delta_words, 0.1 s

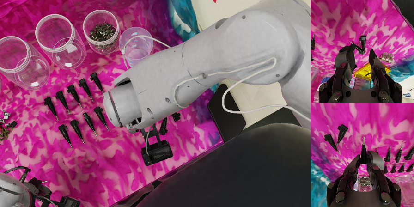R -44 976 150, 1 100 0, -94 0 -35, 14. L -293 969 -45, 0 100 -1, -39 -1 -92, 27. Camera 1050, 0 98 20, 100 0 0

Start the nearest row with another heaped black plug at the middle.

R left 4 up 3 near 2 ccw 1 close 14 L left 3 up 3 near 2 ccw 1 open 1
